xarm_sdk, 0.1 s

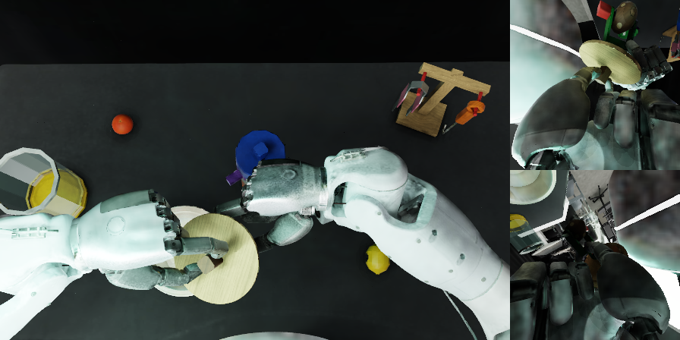R 305 53 277, -51 64 -57, -68 -71 -18, 10, tips -46 -83 194, -46 -102 195, -26 -72 102, -8 -80 92, 10 -87 83. L 274 78 343, -17 -66 -73, 61 -66 45, 16, tips -41 85 190, -43 112 191, -23 77 100, -6 82 91, 13 89 80. Camera 243 18 951, 24 -1 -97, -3 -100 0
right.set_servo_cartesian([305.1, 52.8, 276.7, -162.1, 53.4, -29.5])
right.set_gripper_position(94)
right.move_thumb(-46.4, -82.9, 194.1)
right.move_index(-46.1, -102.4, 195.2)
right.move_middle(-26.0, -71.7, 102.3)
right.move_ring(-8.2, -79.9, 91.7)
right.move_little(9.8, -87.2, 82.9)
left.set_servo_cartesian([274.0, 78.1, 342.7, 148.4, 30.7, 25.4])
left.set_gripper_position(138)
left.move_thumb(-41.2, 85.3, 189.8)
left.move_index(-42.9, 111.7, 191.4)
left.move_middle(-23.0, 77.3, 100.2)
left.move_ring(-5.7, 82.4, 90.5)
left.move_little(13.3, 88.8, 80.2)

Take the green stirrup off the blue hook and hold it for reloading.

right.set_servo_cartesian([307.0, 56.9, 279.7, -159.9, 53.0, -26.7])
right.set_gripper_position(0)
right.move_index(-45.8, -101.7, 194.8)
left.set_servo_cartesian([273.9, 78.0, 342.7, 148.4, 30.7, 25.3])
left.set_gripper_position(0)
left.move_thumb(-41.4, 84.6, 190.1)
left.move_index(-42.9, 111.5, 191.3)
